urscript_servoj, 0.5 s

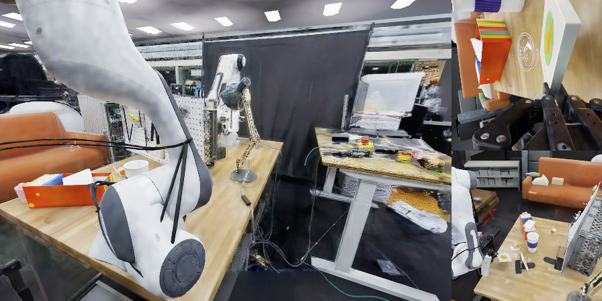R joints -14 35 -23 -138 72 101 92, 367 -49 69, 25 85 -46, -10 -45 -89, 12. Camera 143 -470 444, 84 45 -31, 48 -88 3
servoj([-0.2469, 0.6119, -0.3991, -2.4103, 1.2626, 1.7648, 1.6051])
rq_move(221)

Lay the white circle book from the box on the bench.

servoj([-0.2663, 0.6707, -0.4131, -2.3535, 1.2238, 1.7524, 1.6167])
rq_move(254)
